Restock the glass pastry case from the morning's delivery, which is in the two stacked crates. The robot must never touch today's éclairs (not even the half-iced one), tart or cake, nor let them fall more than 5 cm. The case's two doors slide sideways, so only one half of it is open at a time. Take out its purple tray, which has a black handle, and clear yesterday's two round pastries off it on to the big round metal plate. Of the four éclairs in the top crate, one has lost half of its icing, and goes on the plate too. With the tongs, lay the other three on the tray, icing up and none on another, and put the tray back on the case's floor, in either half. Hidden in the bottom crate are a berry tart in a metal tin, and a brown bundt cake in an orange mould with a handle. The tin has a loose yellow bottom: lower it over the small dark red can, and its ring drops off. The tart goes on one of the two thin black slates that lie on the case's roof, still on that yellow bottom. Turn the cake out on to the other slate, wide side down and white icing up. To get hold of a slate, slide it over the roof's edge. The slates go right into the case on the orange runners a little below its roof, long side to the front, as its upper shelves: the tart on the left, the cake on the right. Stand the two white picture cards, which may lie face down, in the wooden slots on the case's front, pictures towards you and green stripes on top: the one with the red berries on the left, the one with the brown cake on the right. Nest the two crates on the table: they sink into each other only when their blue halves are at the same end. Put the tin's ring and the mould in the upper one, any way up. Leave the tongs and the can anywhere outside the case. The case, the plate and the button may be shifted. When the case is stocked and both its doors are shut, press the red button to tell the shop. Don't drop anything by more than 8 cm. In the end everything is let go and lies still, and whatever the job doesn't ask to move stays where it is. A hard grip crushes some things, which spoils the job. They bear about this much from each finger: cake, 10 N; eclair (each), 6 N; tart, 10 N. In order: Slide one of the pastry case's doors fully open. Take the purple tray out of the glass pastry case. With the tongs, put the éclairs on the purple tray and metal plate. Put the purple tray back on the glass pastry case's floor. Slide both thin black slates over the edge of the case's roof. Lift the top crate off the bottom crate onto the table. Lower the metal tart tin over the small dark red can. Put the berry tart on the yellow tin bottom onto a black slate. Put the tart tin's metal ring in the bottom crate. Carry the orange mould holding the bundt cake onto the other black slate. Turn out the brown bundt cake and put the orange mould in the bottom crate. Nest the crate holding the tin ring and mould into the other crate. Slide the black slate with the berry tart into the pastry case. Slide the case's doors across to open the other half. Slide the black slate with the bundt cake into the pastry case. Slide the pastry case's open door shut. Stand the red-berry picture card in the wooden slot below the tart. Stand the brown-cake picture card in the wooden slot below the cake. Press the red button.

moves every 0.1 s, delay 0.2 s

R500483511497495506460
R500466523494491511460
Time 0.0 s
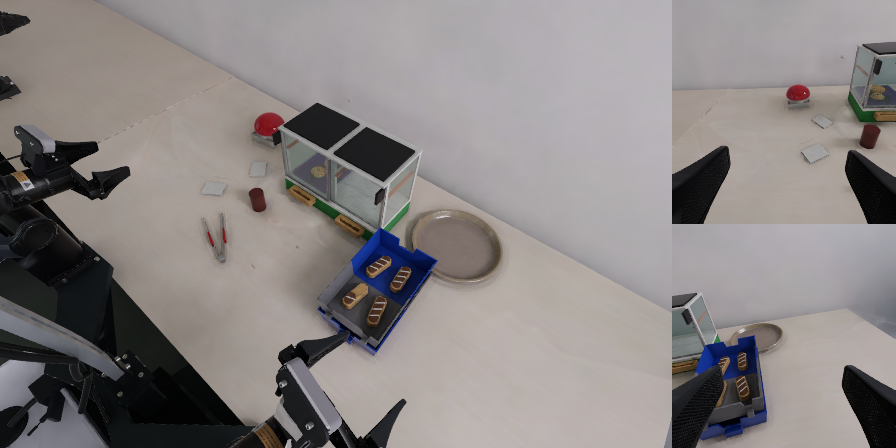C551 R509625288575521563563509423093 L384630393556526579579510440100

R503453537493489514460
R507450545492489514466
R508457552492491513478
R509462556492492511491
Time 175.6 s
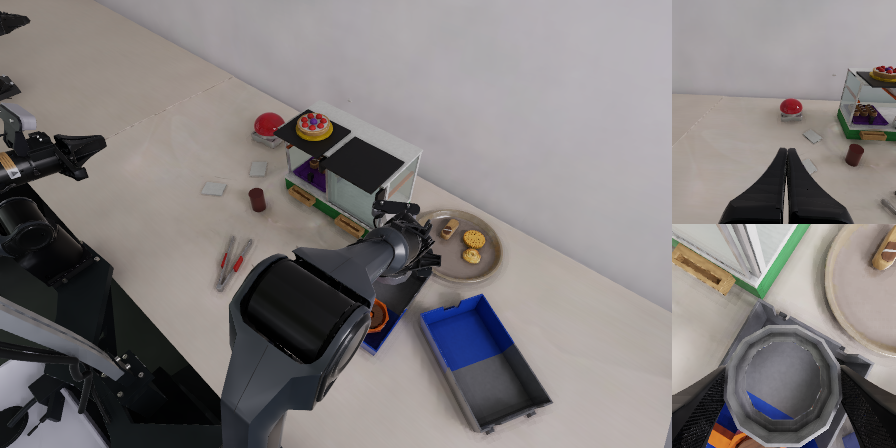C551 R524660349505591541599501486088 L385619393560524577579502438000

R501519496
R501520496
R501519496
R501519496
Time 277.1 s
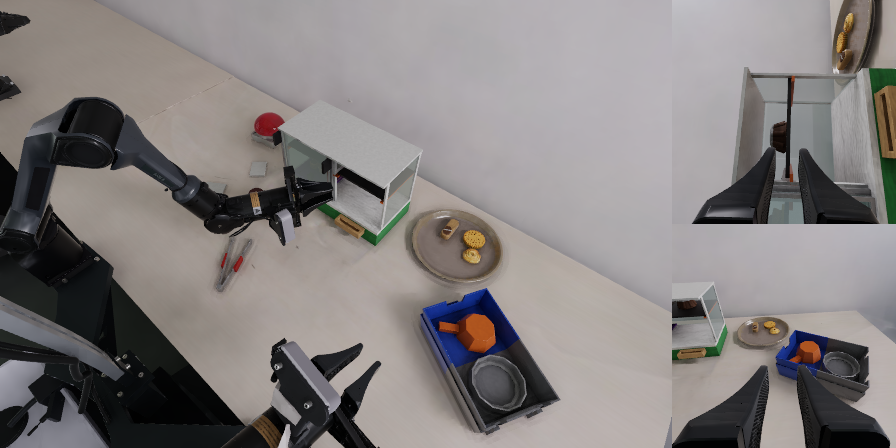C551 R508622290570526567569502427023 L494642383596500529499600501004

L475489521498499508500
L481489527497499510500
L497494528498500508500
L511499525499501506500
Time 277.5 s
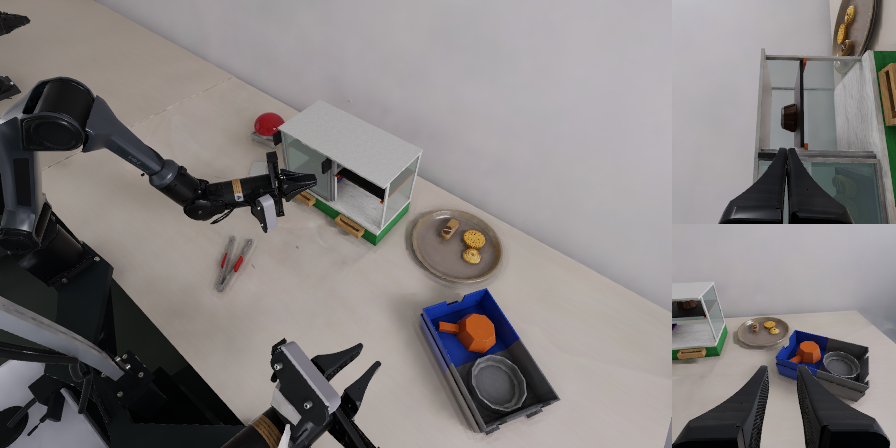C551 R508622290570526567569502427023 L486636390595507531494600498000

L525504505500504504500
L532505487500506503500
L524508485500505503500
L526508479500506503500
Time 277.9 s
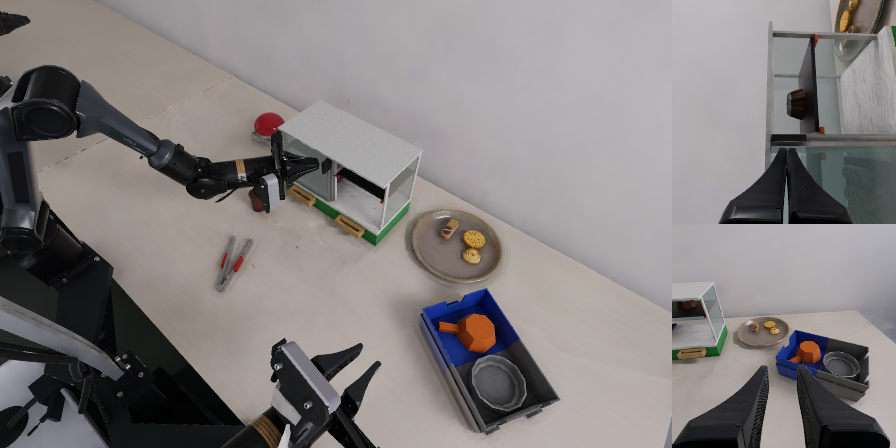C551 R508622290570526567569502427023 L491634393595508529492600498000

L529508475500507503500
L524508480500506503500
L526507477500506502500
L529507475501507502500
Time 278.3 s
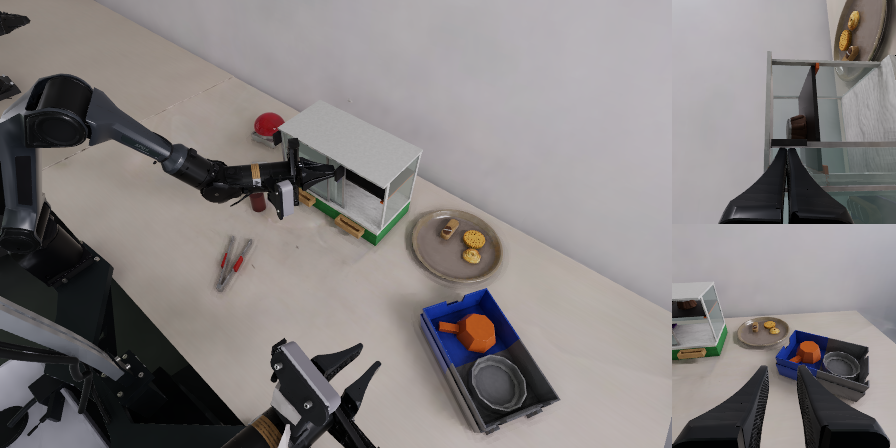C551 R508622290570526567569502427023 L500634386597509523492600498000

L524507479501506502500
L525507477501506503500
L527507476501506503500
L528506476501505503500
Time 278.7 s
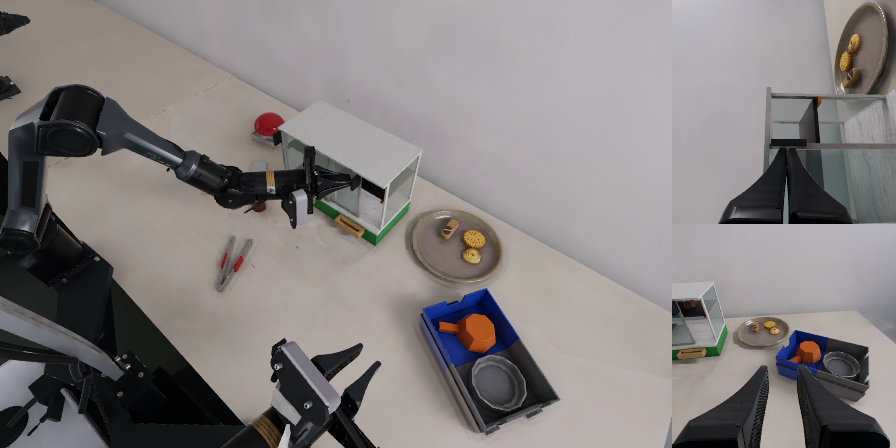C551 R508622290570526567569502427023 L508634380598508517492600498000

L525506477501505503500
L520507481501504503500
L518507485501504502500
L512507490501503502500
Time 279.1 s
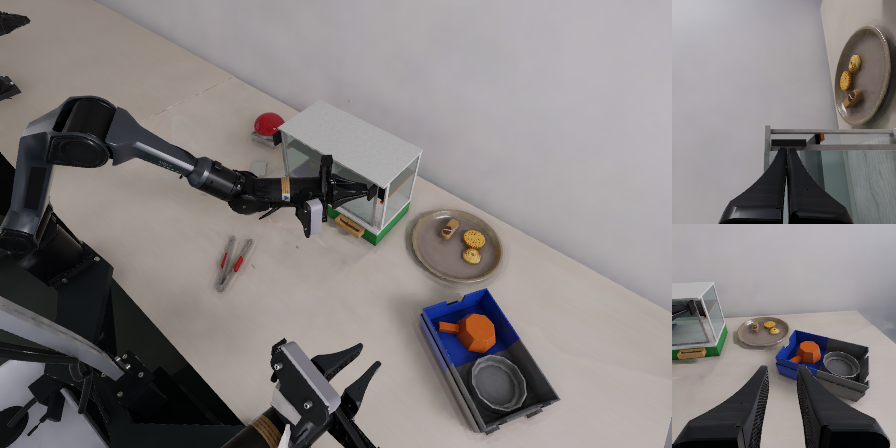C551 R508622290570526567569502427023 L515634373599509513491600499000

L507507494
L503507497
L503507497
L497507493
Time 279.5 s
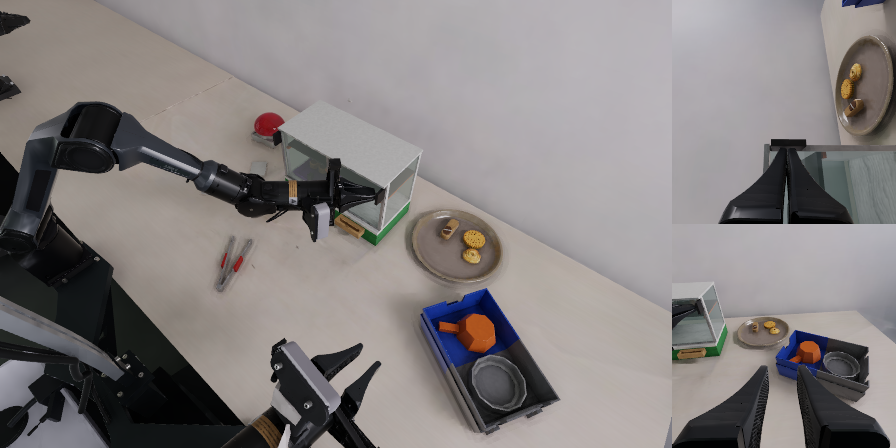C551 R508622290570526567569502427023 L517634372599509512492600498000

L492507489
L489507486
L488502487
L491495494
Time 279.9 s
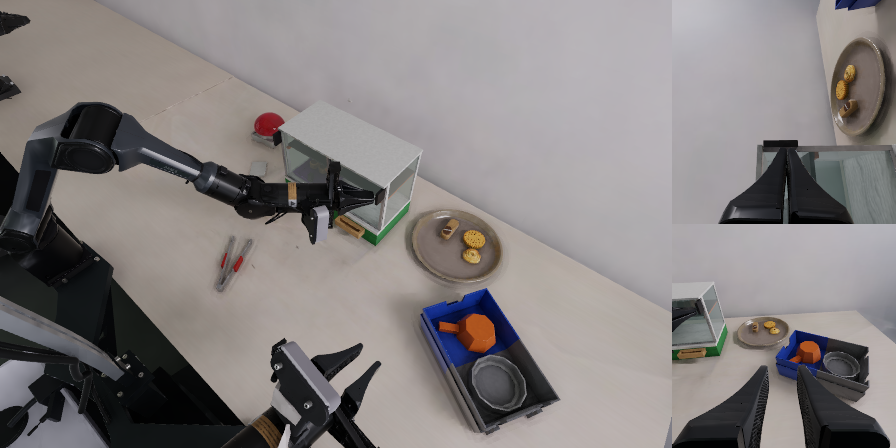C551 R508622290570526567569502427023 L515638368599512510488599499000

L492492499
L492493499
L491494499
L491494498
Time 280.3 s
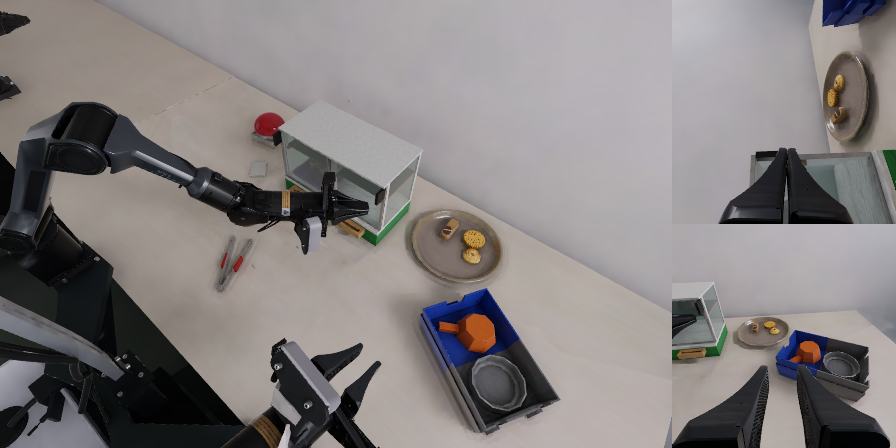C551 R508622290570526567569502427023 L513638366599512509488599499000

L492494499
L495494500
L497494502
L497494503
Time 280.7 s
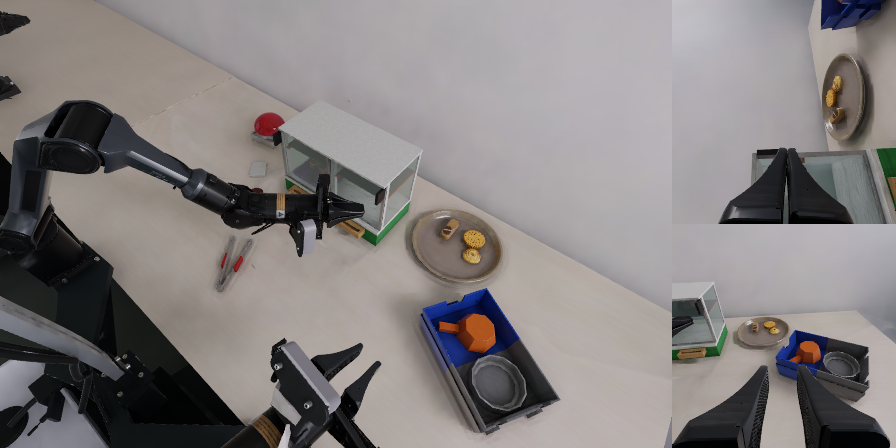C551 R508622290570526567569502427023 L511638365599512509488599499000

L497494504
L498494504
L499495503
L499497503
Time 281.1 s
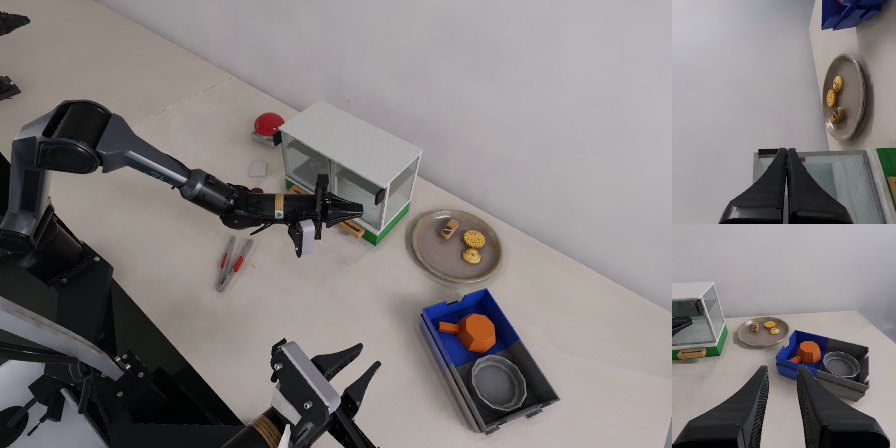C551 R508622290570526567569502427023 L511637365599511510489599500000

L499499502
hold
hold
hold
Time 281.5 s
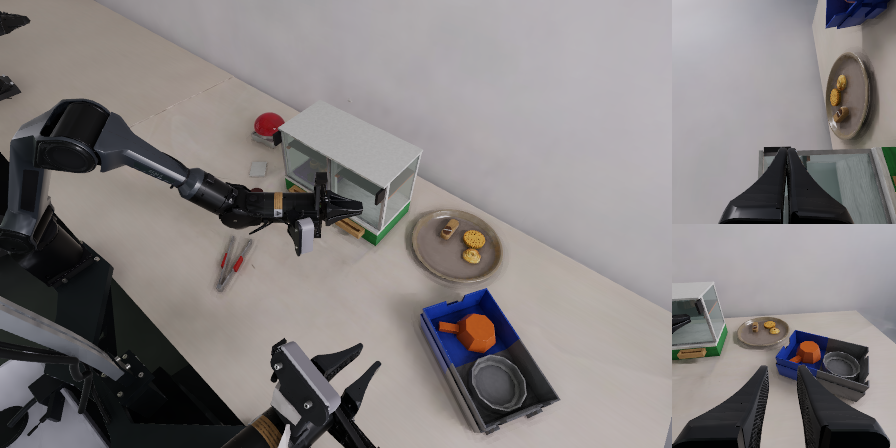C551 R508622290570526567569502427023 L510636365599511510489599499005

L491500508493498503540
L483500517486496507540
L475501523480494509540
L472503527478493510535
L469507525478492511521
L468509523479492511508
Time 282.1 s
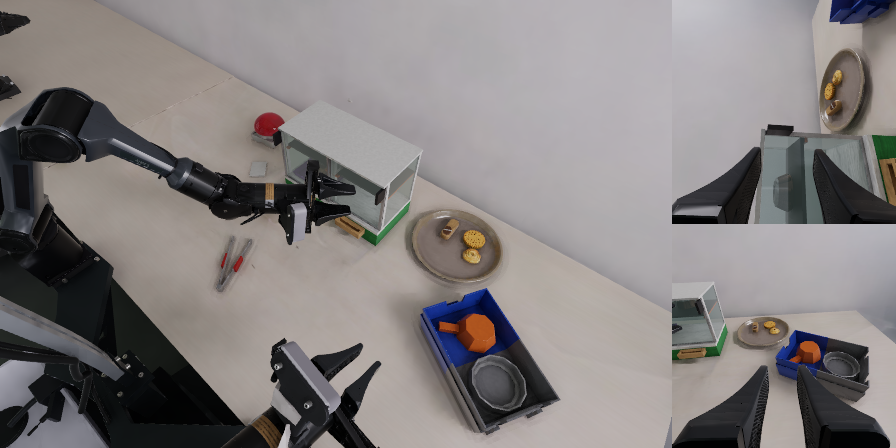C551 R508622290570526567569502427023 L504635371597518514484597482057

L466510521479491511500
L465510521479491510500
L463510520479490510500
L462511520480489510500
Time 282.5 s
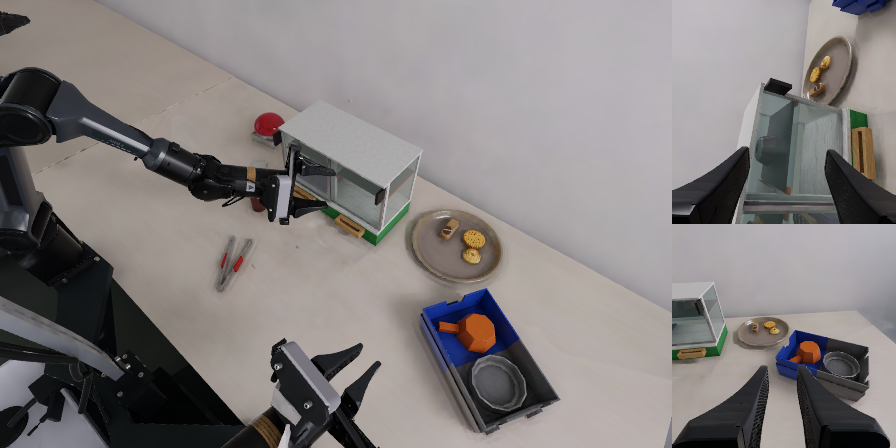C551 R508622290570526567569502427024 L493636378593531518479588458065

L462512518480488510500
L462514518481487509500
L465516519481486509500
L468517519481486509500
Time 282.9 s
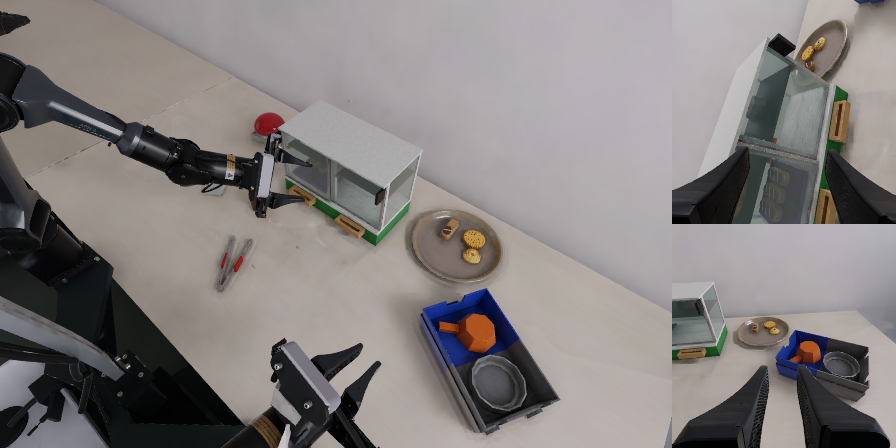C551 R508622290570526567569502427024 L480638384588543522479575438065

L473517520481485508500
L475518520482485508500
L477519521482484508500
L478519521482484508500
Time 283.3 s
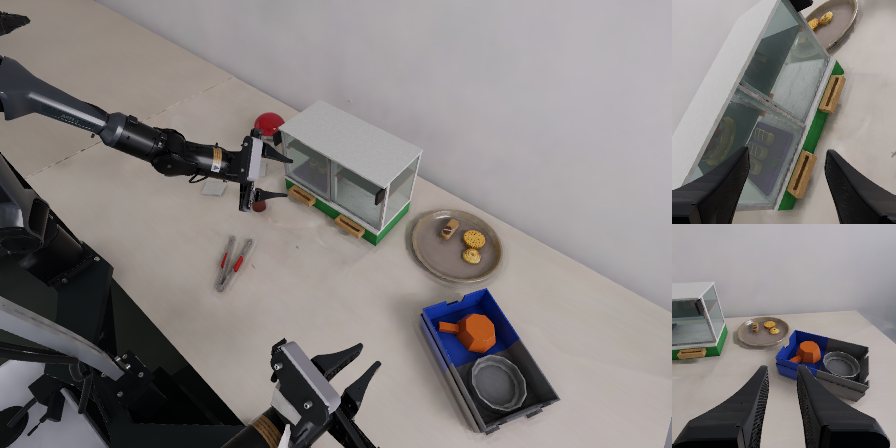C551 R508622290570526567569502427024 L471641390580553526486560421065

L478519521483483507500
L479517521484483507500
L478515521485482506500
L478514521485481506500
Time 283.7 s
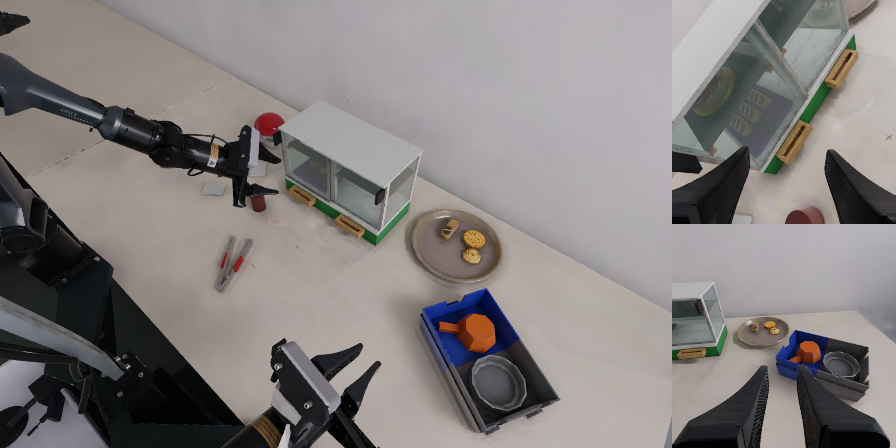C551 R508622290570526567569502427024 L464647397571564529498543410065

L478512521486481505500
L478512521486480505500
L477511521486479504500
L476510520486479504500
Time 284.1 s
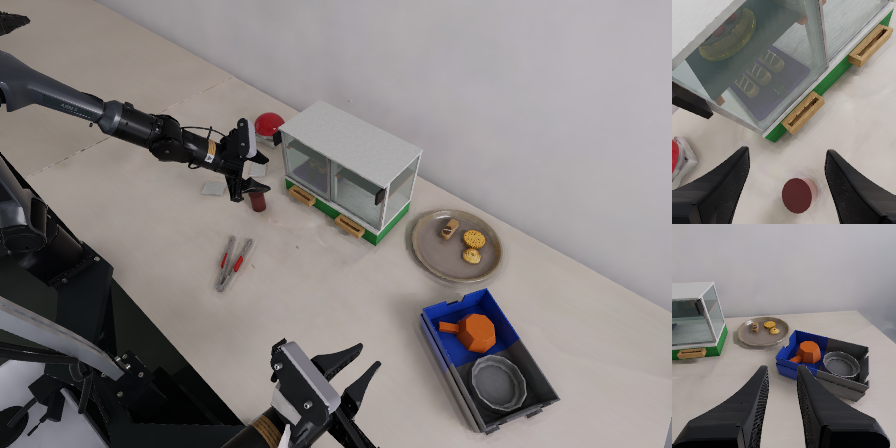C551 R508622290570526567569502427024 L456652404560573533518528406065

L475510519487478504500
L475510519488479505500
L474509518489479505500
L473508518489479505500
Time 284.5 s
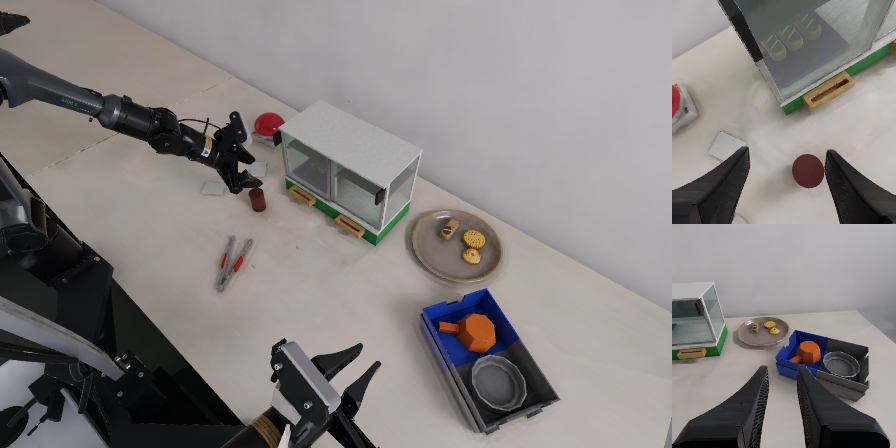C551 R508622290570526567569502427024 L449654408551579535537516409065

L472508517489478504500
L472507517490477504500
L471506517491477504500
L471506516492477504500
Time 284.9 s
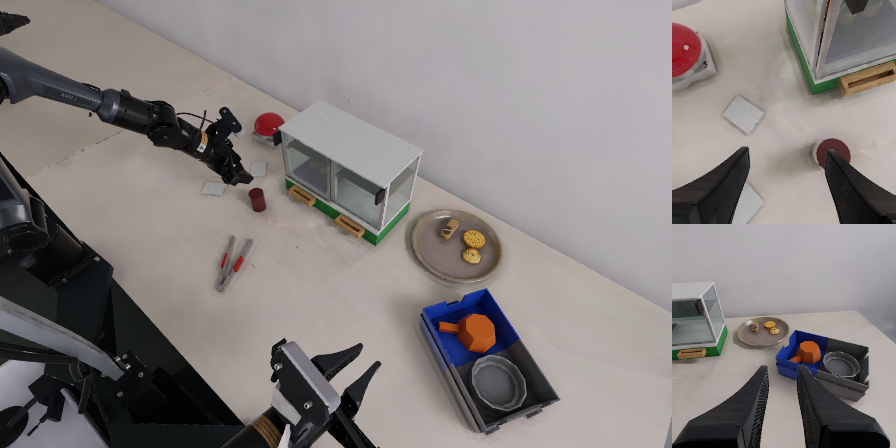C551 R508622290570526567569502427024 L441657413540585535558507419065

L471505516492477504500
L472504516493477504500
L477504517493477504500
L482504518494477504500
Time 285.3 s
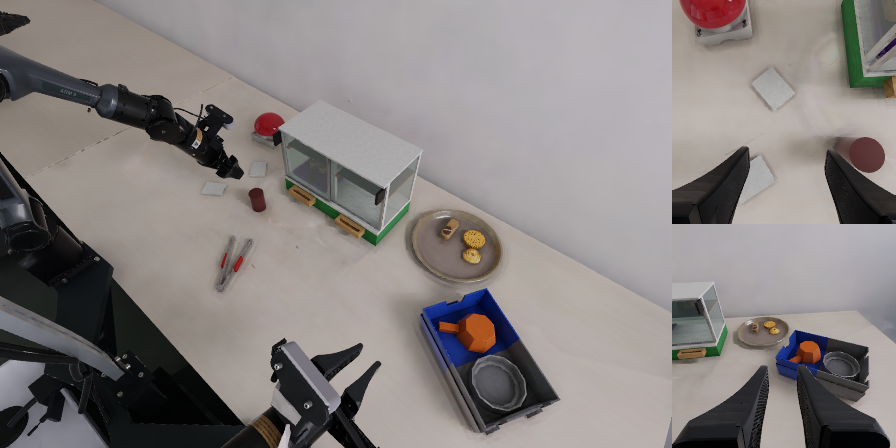C551 R508622290570526567569502427024 L432659417528589536576502436065

L493506521494476504500
L500509522494476504500
L511511524495476504500
L517512523496478503500
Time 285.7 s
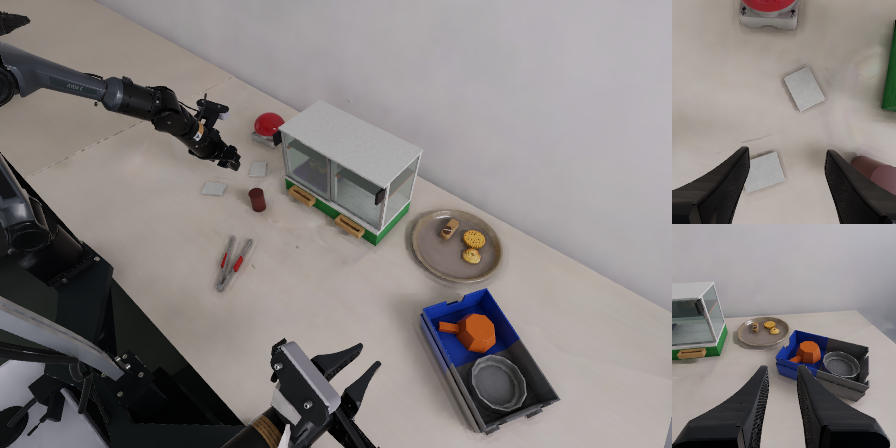C551 R508622290570526567569502427024 L431659423518591536590499457065

L513510518497484503500
L512510513498487503500
L511509511499489504500
L511509510499489503500
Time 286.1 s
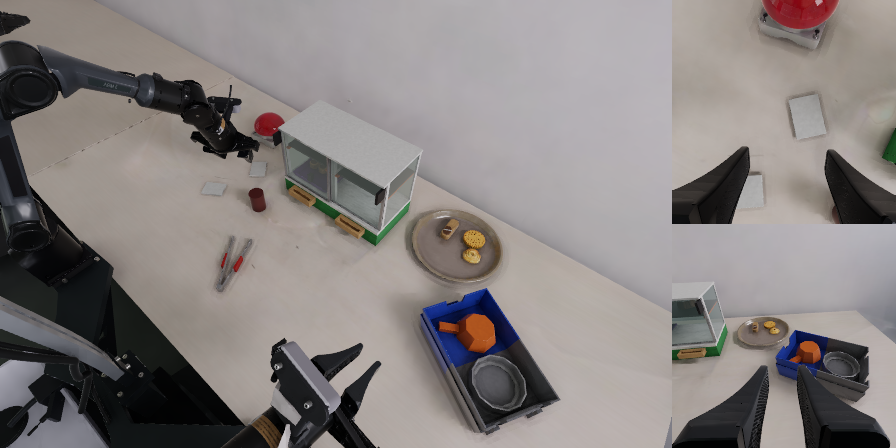C551 R508622290570526567569502427024 L437662430511593536598497478065

L508509508499490504500
L506509507499492504500
L504508505499493504500
L502508505500494504500
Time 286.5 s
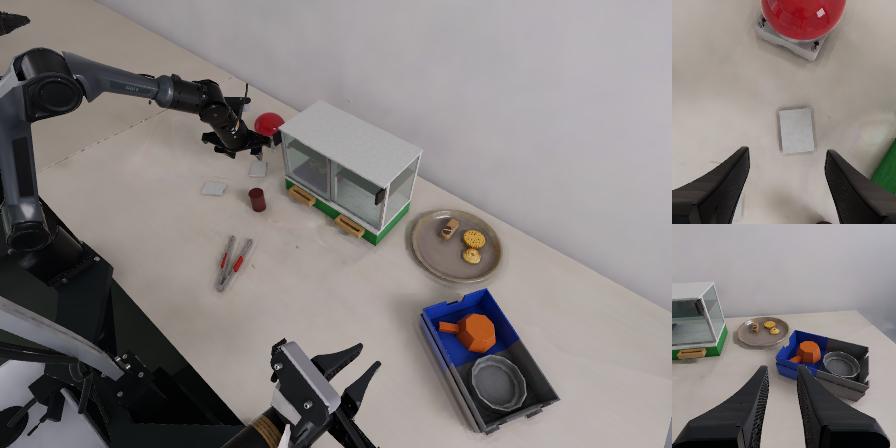C551 R508622290570526567569502427024 L442663433507593536599497488065

L502507504500494503500
L502507505500495503500
L502507505500495503500
L500506503500496504500
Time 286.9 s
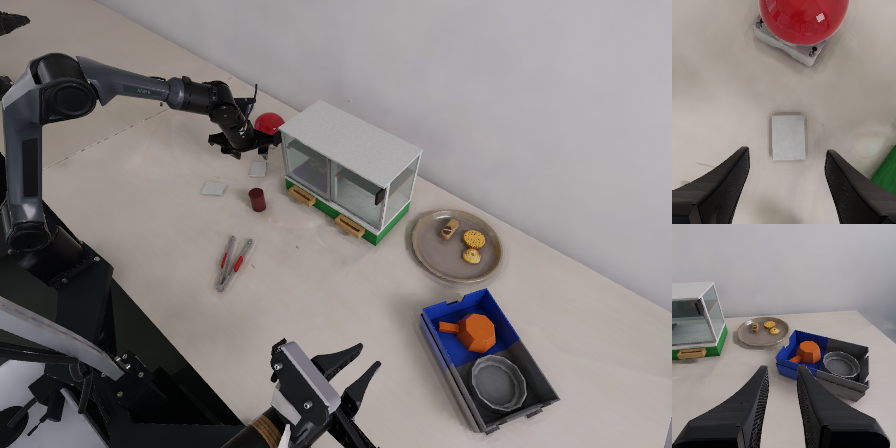C551 R508622290570526567569502427024 L444664434506593537600496494065

L498505501500498504500
L496504501500499504500
L496504501500499504500
L495503501500499504500
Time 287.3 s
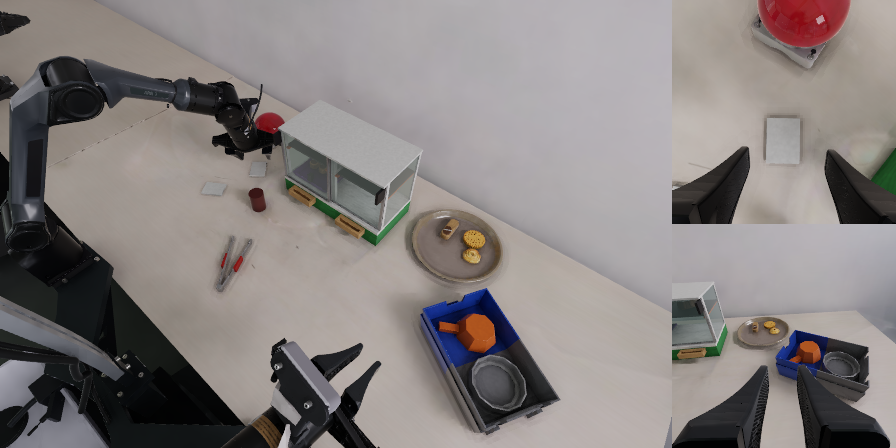C551 R508622290570526567569502427024 L445665434505593536600496496065

L495503501500499504500
L496503501500500503500
L498502501
hold
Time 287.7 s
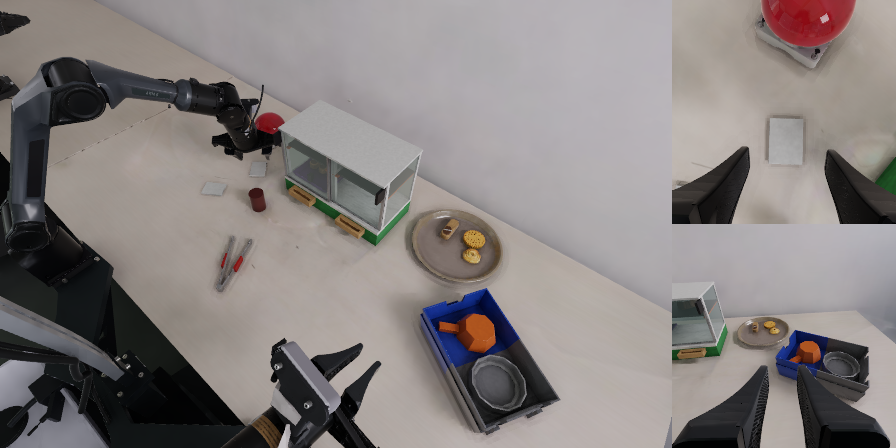C551 R508622290570526567569502427024 L444666434502593536600499497065

hold
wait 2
L500509504
L500516507
L500516507
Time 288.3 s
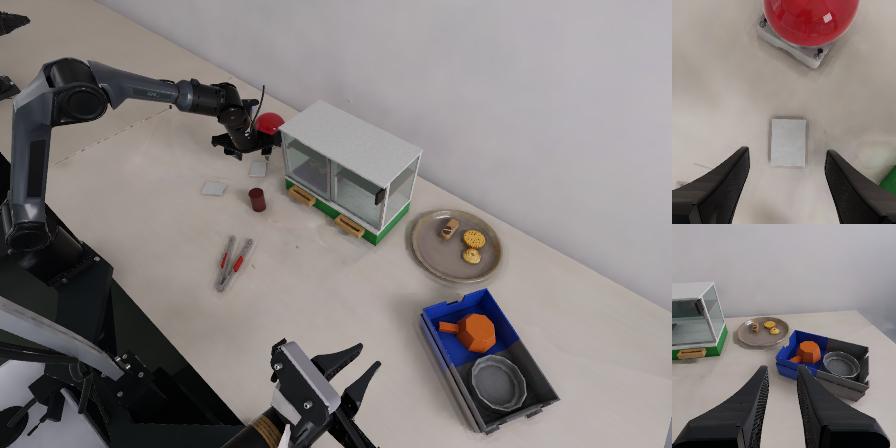C551 R508622290570526567569502427024 L444666435501593536600500497065

L501515507
L502513507
L502512508
L501508506
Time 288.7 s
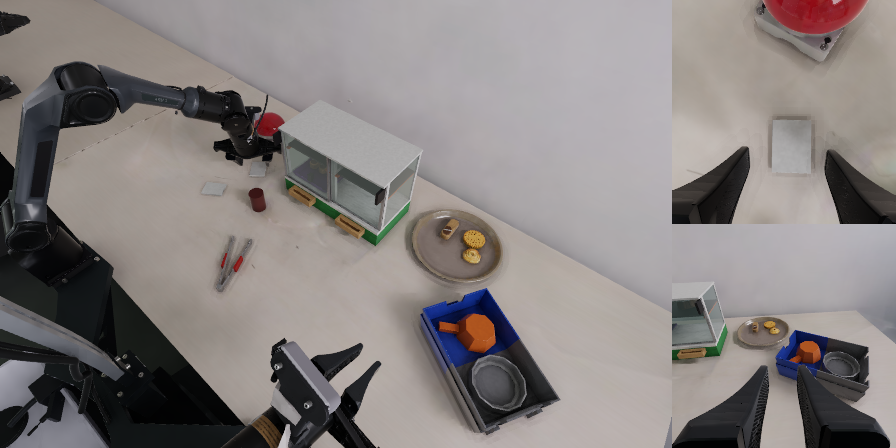C551 R508622290570526567569502427024 L444672435499593536600502496065

L501507505
L501507504
L501509503
L500510503
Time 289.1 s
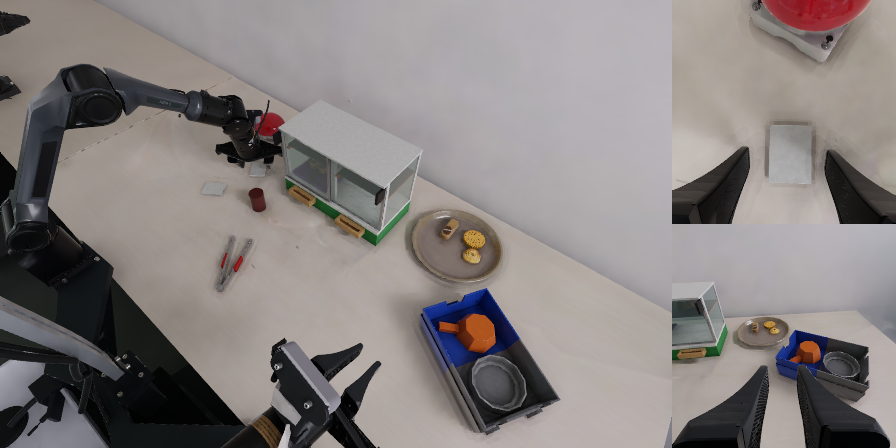C551 R508622290570526567569502427024 L444675436500593536600502496065

L500510502
L499508502
L499506501
L498504501
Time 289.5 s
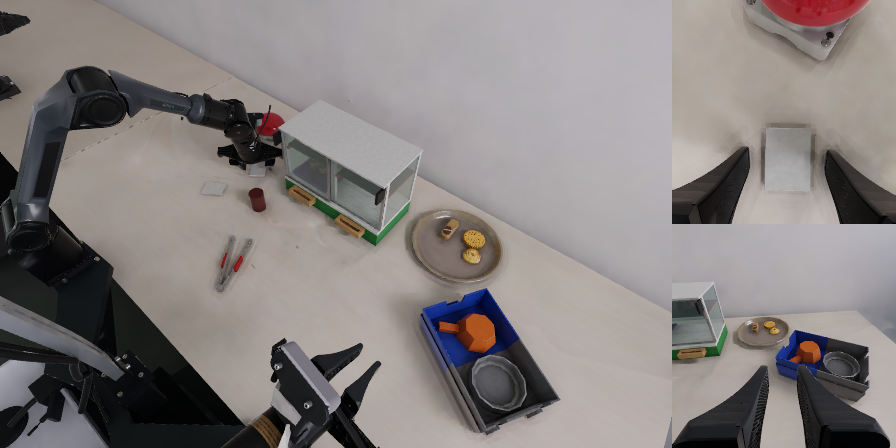C551 R508622290570526567569502427024 L444677436500593536600501496065

L499503501
L498503501
L499502501
L499502501
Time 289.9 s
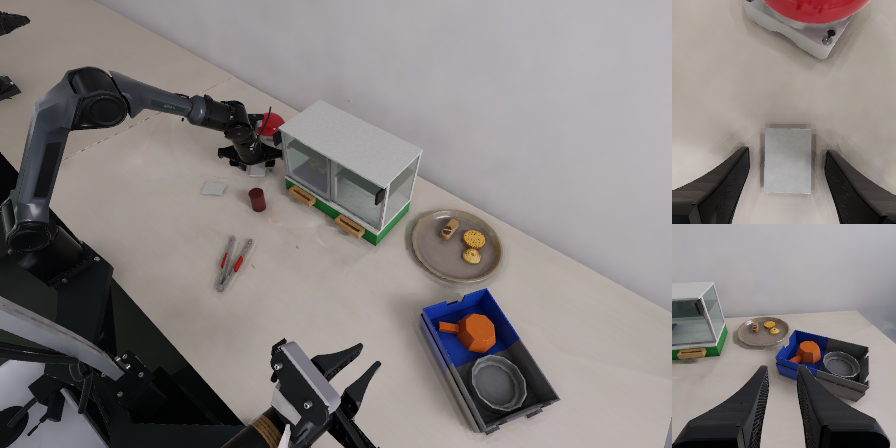C551 R508622290570526567569502427024 L444678436500593536600501496065

hold
hold
hold
L500500500500500500495
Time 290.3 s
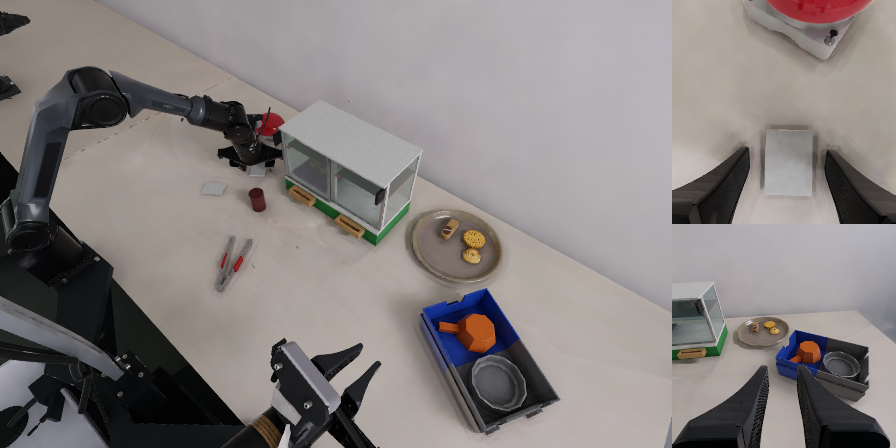C551 R508622290570526567569502427024 L444678437501593536600500496065

L500500500500500500495
L499500500500500500490
L500500500500500500490
L500500500500500500490
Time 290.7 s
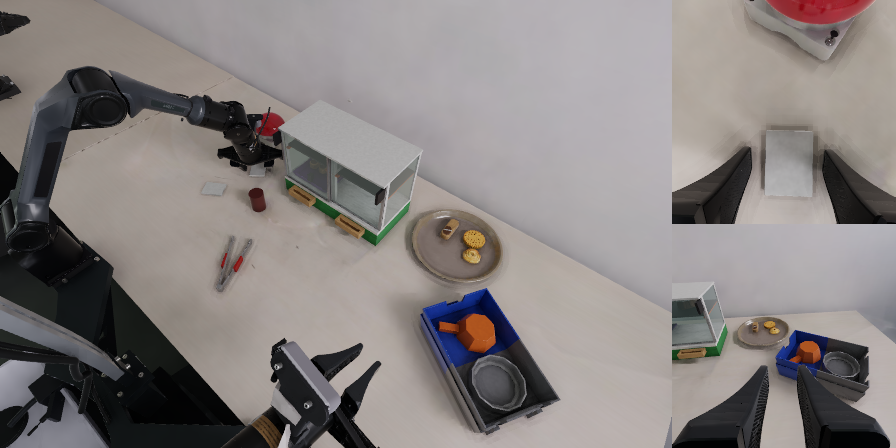C551 R508622290570526567569502427024 L444678437501593536600500497055

L501500499500500500490
L501500499500500500490
L500500499500500500490
L500500500500500500490
